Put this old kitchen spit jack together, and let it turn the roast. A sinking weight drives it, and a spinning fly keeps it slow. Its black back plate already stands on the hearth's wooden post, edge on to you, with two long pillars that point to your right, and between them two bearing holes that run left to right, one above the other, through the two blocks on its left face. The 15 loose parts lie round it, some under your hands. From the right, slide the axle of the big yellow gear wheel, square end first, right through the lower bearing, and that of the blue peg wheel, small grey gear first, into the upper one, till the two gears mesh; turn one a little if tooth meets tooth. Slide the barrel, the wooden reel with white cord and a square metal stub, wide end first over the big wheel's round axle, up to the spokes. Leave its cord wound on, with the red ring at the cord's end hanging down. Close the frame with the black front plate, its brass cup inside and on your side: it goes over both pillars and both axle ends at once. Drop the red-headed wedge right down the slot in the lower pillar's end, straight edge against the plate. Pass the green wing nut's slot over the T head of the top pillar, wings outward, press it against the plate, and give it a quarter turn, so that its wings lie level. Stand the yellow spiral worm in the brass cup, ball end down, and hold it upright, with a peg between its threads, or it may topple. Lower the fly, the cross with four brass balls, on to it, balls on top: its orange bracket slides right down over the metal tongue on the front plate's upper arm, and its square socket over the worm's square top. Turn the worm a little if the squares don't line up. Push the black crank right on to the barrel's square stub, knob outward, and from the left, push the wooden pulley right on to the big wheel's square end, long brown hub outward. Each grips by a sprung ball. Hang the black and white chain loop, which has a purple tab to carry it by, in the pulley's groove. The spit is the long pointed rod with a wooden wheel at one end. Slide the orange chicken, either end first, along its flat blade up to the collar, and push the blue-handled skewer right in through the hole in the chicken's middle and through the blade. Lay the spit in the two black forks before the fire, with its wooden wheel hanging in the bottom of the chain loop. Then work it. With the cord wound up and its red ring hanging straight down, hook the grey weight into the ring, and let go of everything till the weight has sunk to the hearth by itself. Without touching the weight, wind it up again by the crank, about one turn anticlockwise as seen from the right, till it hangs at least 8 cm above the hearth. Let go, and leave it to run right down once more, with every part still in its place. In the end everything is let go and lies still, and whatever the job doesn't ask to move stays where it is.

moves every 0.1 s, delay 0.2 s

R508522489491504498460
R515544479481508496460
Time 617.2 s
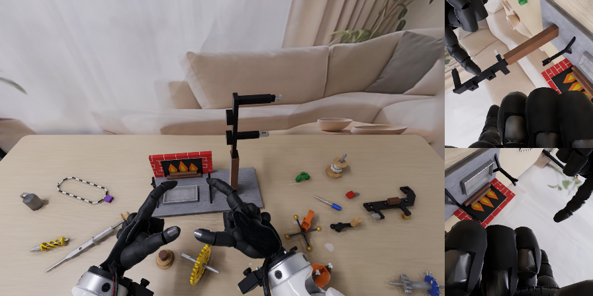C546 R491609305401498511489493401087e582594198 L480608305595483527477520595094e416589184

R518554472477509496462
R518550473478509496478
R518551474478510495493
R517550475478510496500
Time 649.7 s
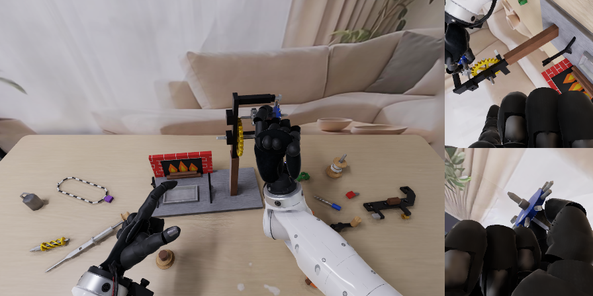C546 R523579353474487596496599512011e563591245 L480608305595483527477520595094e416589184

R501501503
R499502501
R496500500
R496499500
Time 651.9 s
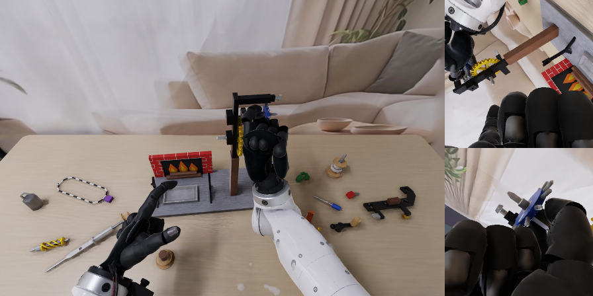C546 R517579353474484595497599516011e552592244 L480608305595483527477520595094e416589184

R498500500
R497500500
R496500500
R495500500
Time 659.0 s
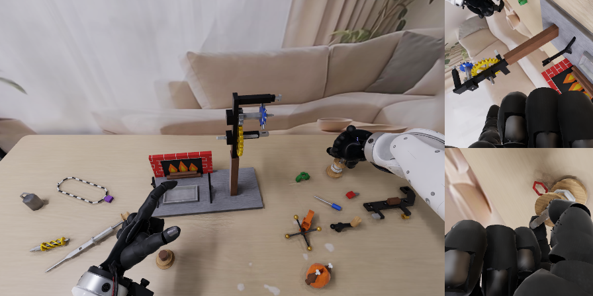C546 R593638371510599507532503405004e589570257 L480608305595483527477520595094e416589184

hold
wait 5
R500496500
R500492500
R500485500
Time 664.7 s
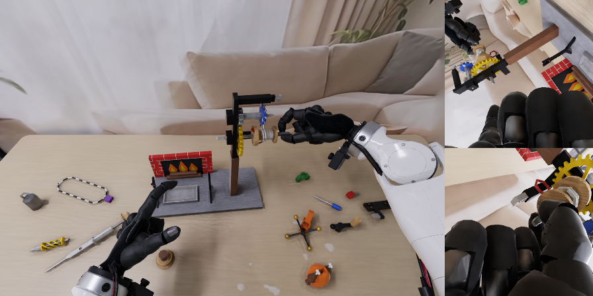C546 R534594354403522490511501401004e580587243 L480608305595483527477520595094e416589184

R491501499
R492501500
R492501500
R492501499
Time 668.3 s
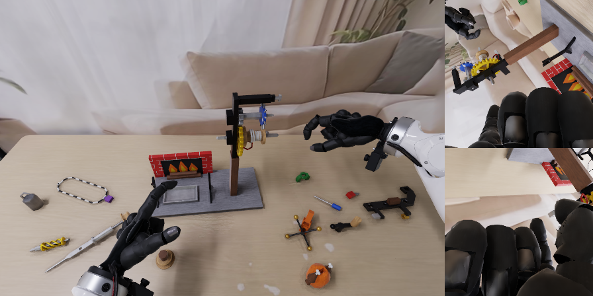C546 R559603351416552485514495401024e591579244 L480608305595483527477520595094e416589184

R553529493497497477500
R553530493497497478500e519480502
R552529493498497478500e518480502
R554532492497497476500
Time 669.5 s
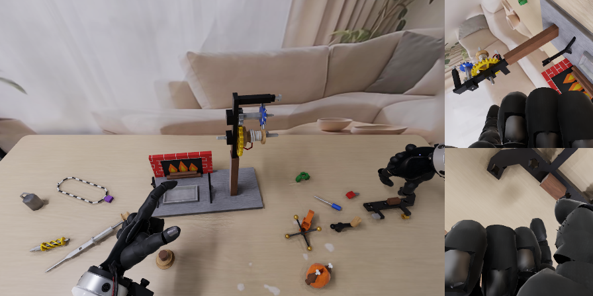C546 R623640343497596473510473404024e604563248 L480608305595483527477520595094e416589184

hold
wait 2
R500503499
R500506498500500499500
R500506497
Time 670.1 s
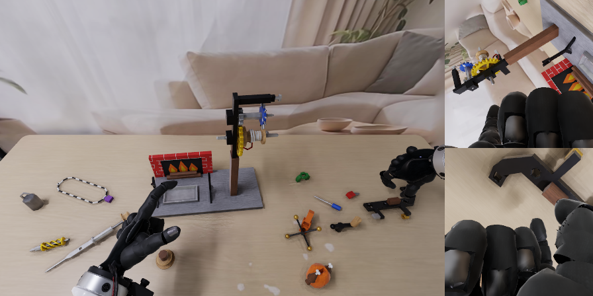C546 R623640343497596473510473404024e604563249 L480608305595483527477520595094e416589184

R500507497
R501506498500500498500
R501506497
R499506497
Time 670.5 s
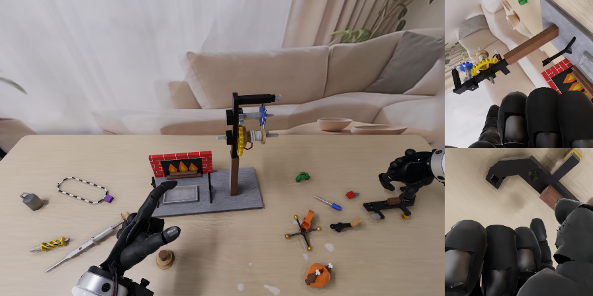C546 R623642342499596473510473404024e604564248 L480608305595483527477520595094e416589184

R501507497
R501506498500501499500
R501507497e503497498
R499507497e503497498
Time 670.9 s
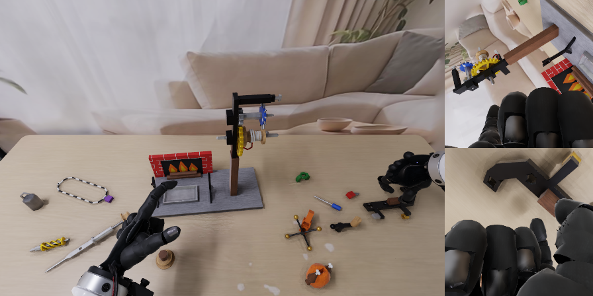C546 R624644342500596473509473404024e604564248 L480608305595483527477520595094e416589184

R502506497
R501506498
R501507498
R500506498
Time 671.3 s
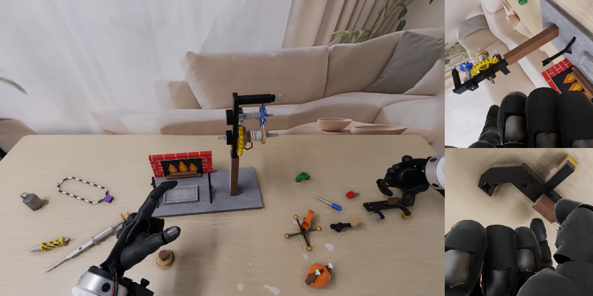C546 R623646341500596473509473404024e604564248 L480608305595483527477520595094e416589184

R500507497
R501508497
R500507497
R500504498
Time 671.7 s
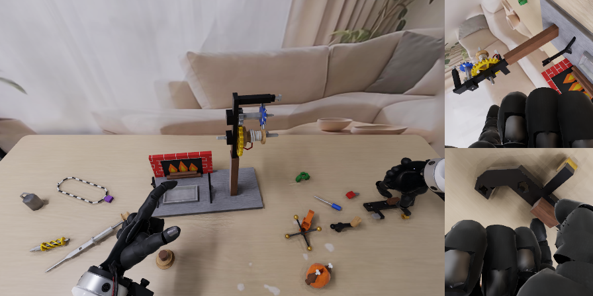C546 R623649340500596473509473404024e604564248 L480608305595483527477520595094e416589184

R500502499
R500502499
R500502499
R500502499
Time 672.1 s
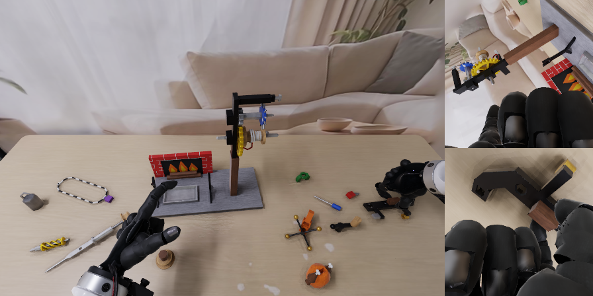C546 R623649340500596473509473404024e603565248 L480608305595483527477520595094e416589184

R500500500
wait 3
R500500500500500500475
R500500500500500500475
R500500500500500500494
R500500500500500500494
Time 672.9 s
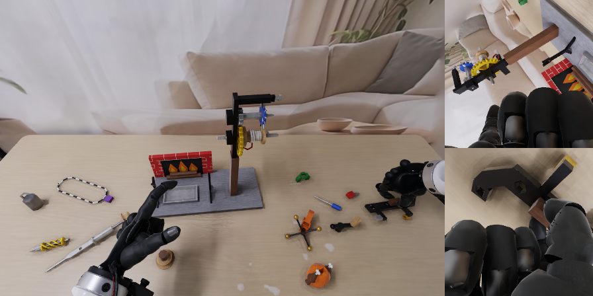C546 R623649340500596473509473404011e603565248 L480608305595483527477520595094e416589184

R500500500500500500494
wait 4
R500485500 L516483508501499497476
R500470500 L533466516503498493476
R488460506502501508494 L542454519505498490493
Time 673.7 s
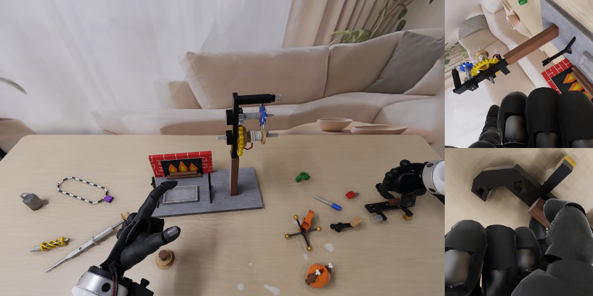C546 R623648339500596471508472404011e604564247 L481607306594483528476521595079e419591186

R475459508502502515494 L541455520504498491500
R463460510502503522494 L541455520504498491500
R457462511502503528494 L541454520504498491500
R454463513501503529494 L541455520504498491500
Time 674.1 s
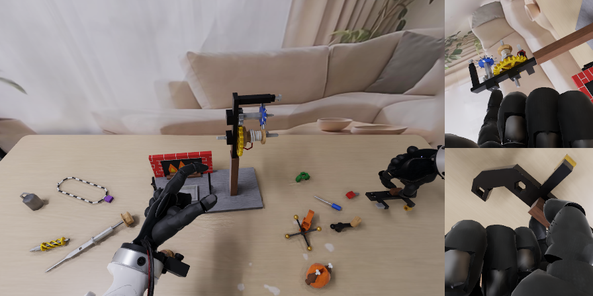C546 R614633341479594473511474404011e607562245 L498590314590469530475519595069e431596192

R455464513501505529494e497496508 L541457520504498491500
R455464513501505529494e498498505 L525474511502499495500
R458468509500504527494 L509491503
R454467510501504529494
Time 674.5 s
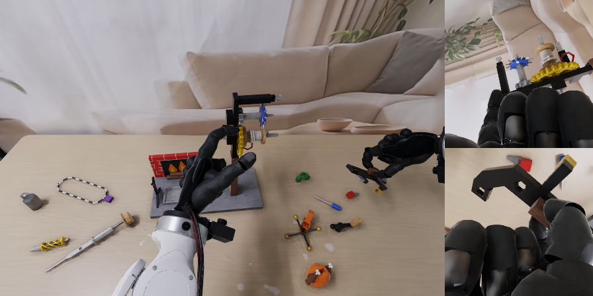C546 R593617346439576476515481403011e605562247 L512574321586458530475517595069e443599200

R453466510501504529494
R453467510500504529494
R452467510500504529494
R452467510501504530494
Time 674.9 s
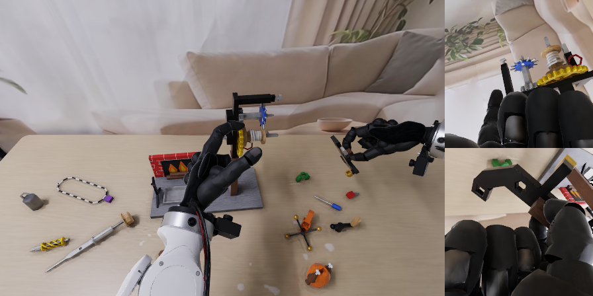C546 R574603350412543481515488402011e602566248 L512574321586458531475518595069e444599201

R451466509501504530494
R454469508500503527494
R456472507501503524494
R463482503501502515494
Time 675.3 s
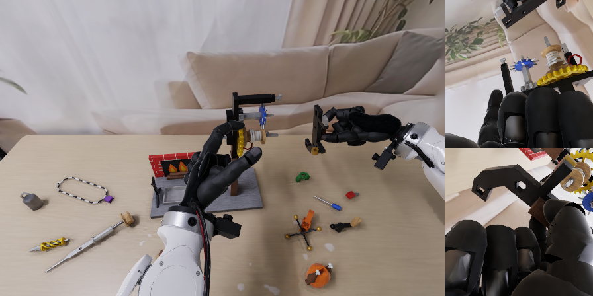C546 R554590354401502486514494401011e596574247 L512574321586458531474517595069e444599201

R467491498500500507494
R482495499
R494497499
hold
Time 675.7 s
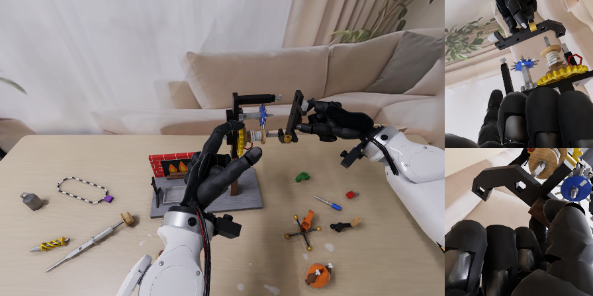C546 R541585355401488488513497401011e591579246 L512574321586459531474517595069e444599201

hold
R498498500501501499494
R495497499
R494497498
R494498498
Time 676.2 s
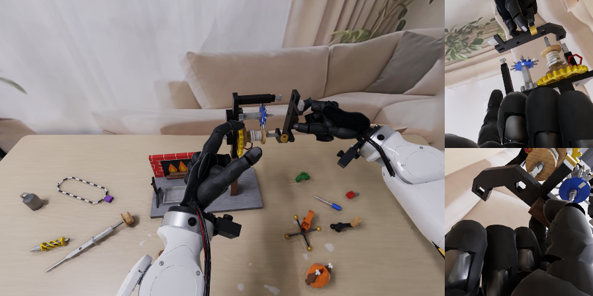C546 R540585355401489489512497401011e591579245 L512574321586459531474517595069e444599201

R494499499
R494499499
R494499499
R493499499
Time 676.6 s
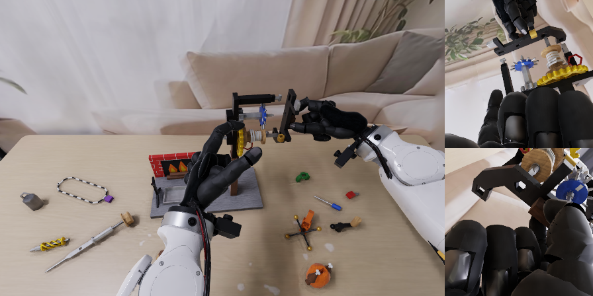C546 R538584354401489489512497401011e591580244 L512574321586459531474517595069e444599201

R492499499
R491499499
R491500499
R492499499
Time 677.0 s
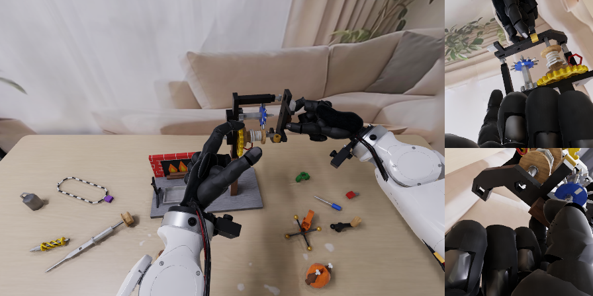C546 R536584354401489489512497401011e590580244 L512574321586459531474517595069e444599201

R492499498
R492500498
R492500498
R492500498
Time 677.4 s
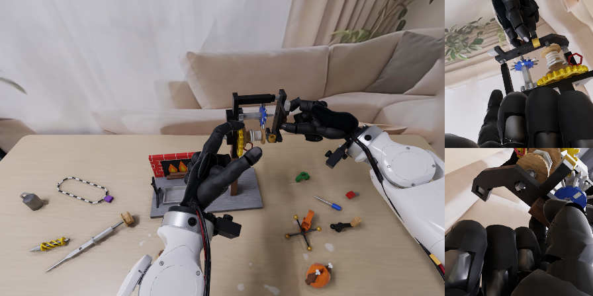C546 R533584354401489489511497401011e590581244 L512574321586459531474517595069e444599201

R491500498
R493500498
R493500498
R493500499
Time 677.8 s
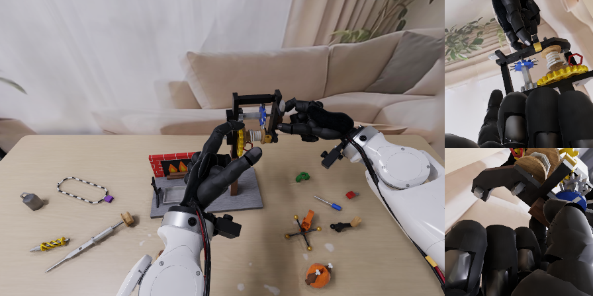C546 R531584354401489489511497401011e589582243 L512574321586459531474517595069e444599201

R494500499
R497500499
R498500499
R498500499
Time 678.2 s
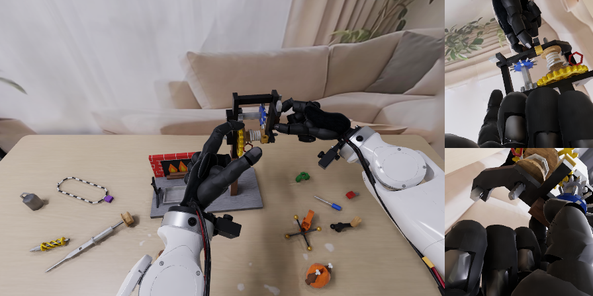C546 R530584353401489489511497401011e589582243 L512574321586459531474517595069e444599201

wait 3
R499500499501499500519
R499500499501499500519
R500500500500500499509
R502500501
R501499501
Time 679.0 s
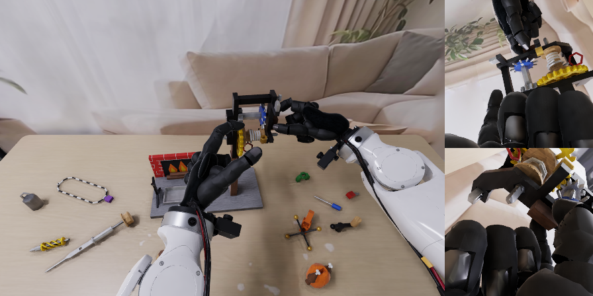C546 R529585353401489488512497401022e589582243 L512574321586459531474517595069e444599201

hold
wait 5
R515501502
R529503503
R540512503502500493500
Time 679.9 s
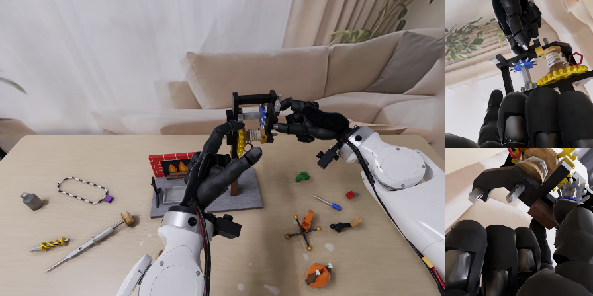C546 R530585353401490488513497401022e590581244 L512574321586459531474517595069e444599201

R541520502503499485500
R539528499504499476500
R536534497506498471500
R534535495506498470500
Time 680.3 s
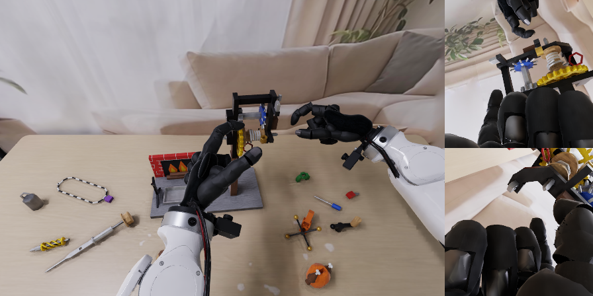C546 R547593354402512487513499401022e595576245 L512574321586459531474517595069e444599201

R534534495506498470500
R533533495506497470500
R531533495506497471500
R530533494506497471500
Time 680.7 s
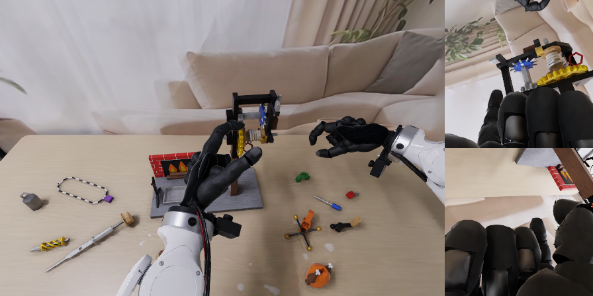C546 R562609352418556487516501401022e601571243 L512574321586459531474517595069e444599201

R530535493506497470500
R530536493506497470500
R529536493505497470500
R529536493505497470500
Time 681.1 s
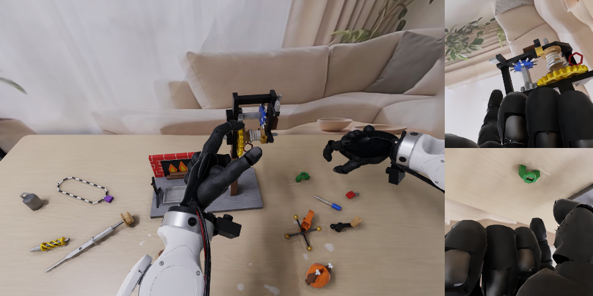C546 R579625350457590493521502402022e606569240 L512574321586459531474517595069e444599201

R528537492505497471500
R528538492505497471500
R528539492505497470500
R514524493502498484500
